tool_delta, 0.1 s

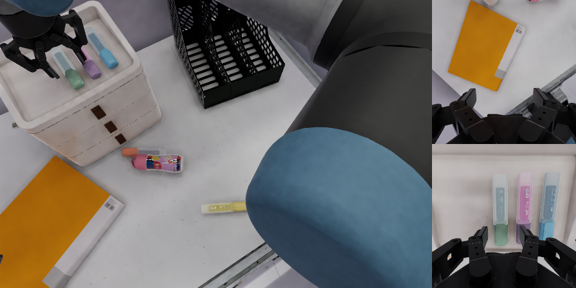R -292 453 343, 0 100 -1, 80 0 60, 48. L -349 420 -9, 0 100 -2, 99 0 -14, 85. Camera 744, 1 93 36, 100 -1 0

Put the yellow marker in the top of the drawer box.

R477504496500500500499
